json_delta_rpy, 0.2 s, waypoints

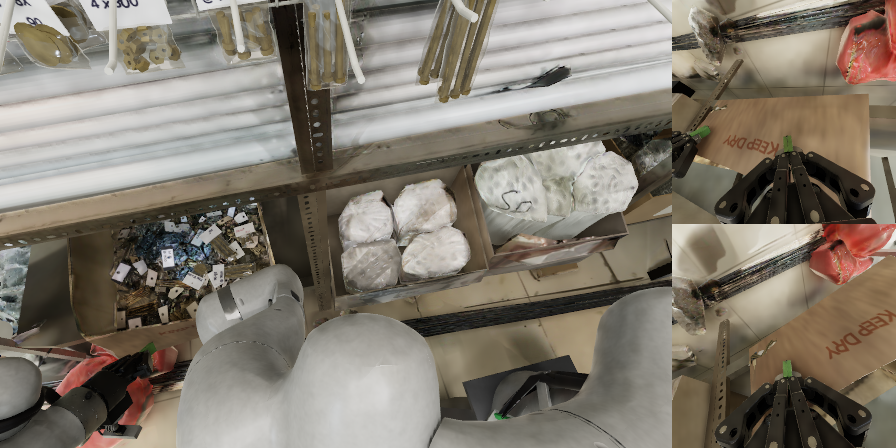R 321 167 118, 48 18 -86, 21 92 32, 0. L 300 395 115, 62 -36 -70, 17 93 -33, 0. Camera 100 -10 1002, 43 -10 -90, -22 -98 0

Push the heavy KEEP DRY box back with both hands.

{"right": {"position": {"x": -4.6, "y": -0.3, "z": -2.5}, "rotation": {"roll": -0.1, "pitch": -0.1, "yaw": 0.1}}, "left": {"position": {"x": 4.0, "y": -0.5, "z": 0.4}, "rotation": {"roll": 0.0, "pitch": -0.3, "yaw": -0.1}, "grip": 0.00}}
